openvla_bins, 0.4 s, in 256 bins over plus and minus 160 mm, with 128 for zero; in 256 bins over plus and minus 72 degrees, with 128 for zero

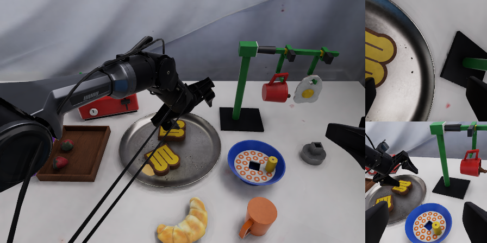R 249 10 356, -47 -31 82, 88 -12 46, 75. L 23 -21 625, 34 32 88, 81 -58 -10, 92. Camera 497, -1 -73 -68

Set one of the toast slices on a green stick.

128 128 128 128 128 128 195 93 144 131 126 122 175 235
